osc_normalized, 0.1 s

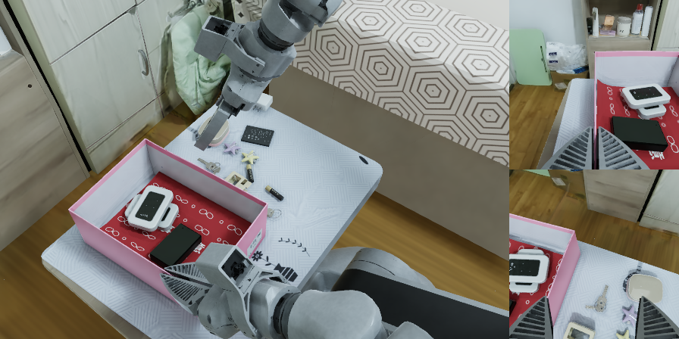R 624 -8 156, 43 16 -89, 35 -94 0, 100. L 497 249 101, 85 6 -52, 7 -100 0, 4. Camera 191 442 787, 37 -50 -78, -80 -60 0

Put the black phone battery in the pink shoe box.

[-0.014, -0.084, -0.042, -0.010, 0.009, 0.001, -0.69, 0.000, 0.000, 0.000, 0.000, 0.000, 0.000, 1.00]
